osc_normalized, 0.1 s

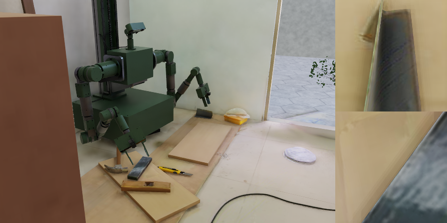R 396 -415 115, 58 -3 -81, -53 -77 -35, 86. L 299 550 135, 32 10 -94, 13 -99 -6, 60. Camera 1295 -1476 885, -53 78 -34, 83 56 0

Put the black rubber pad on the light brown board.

[0.000, 0.000, 0.000, 0.000, 0.000, 0.000, -0.99, -0.026, 0.026, -0.030, 0.000, 0.031, -0.047, 0.07]
